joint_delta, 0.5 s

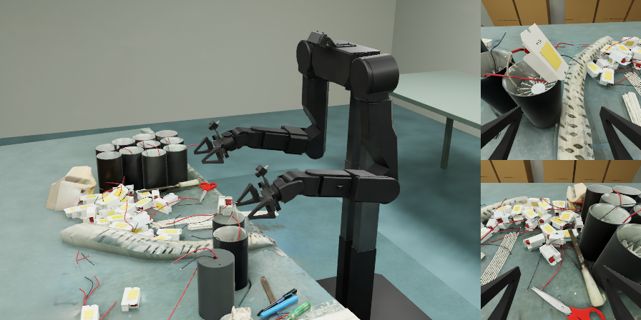R joints 3 6 -1 -105 -5 0 32, 450 -225 157, 93 2 -35, 3 -100 2, 99. L joints -4 -6 2 104 5 0 -32, 442 247 147, 93 3 -37, 3 -100 -1, 99. Camera 965 1698 866, -31 -89 -34, -94 33 0

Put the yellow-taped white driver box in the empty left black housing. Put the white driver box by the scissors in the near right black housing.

R451545510535461564586455 L547531445494437503398453
